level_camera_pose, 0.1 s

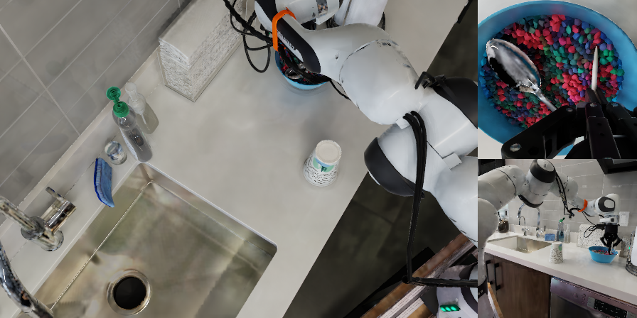R 189 997 752, 20 98 -3, 15 0 99, 4. Camera 1062, 0 92 39, 100 0 0
R547749438520598497515500599004

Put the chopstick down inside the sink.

R549742438521598497515500599000
